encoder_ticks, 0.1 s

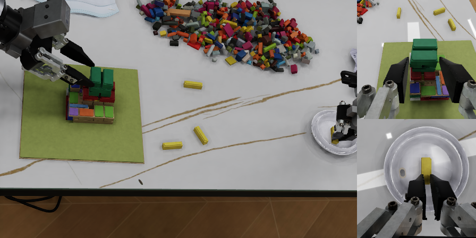R joints 78 43 -155 72 139 -40 -6, 539 -593 16, 30 -8 -95, -26 -97 0, 10. L joints -25 -81 60 -43 -57 10 64, 622 -159 78, -9 -82 -57, -99 11 0, 40. Camera -15 -13 854, 55 -28 -78, -16 -96 23
2934,2537,282,2867,3627,1589,1979,10,1767,1122,2733,1558,1397,2162,2777,40

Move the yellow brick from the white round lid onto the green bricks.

2934,2537,282,2867,3627,1589,1979,0,1767,1122,2733,1558,1397,2162,2777,46
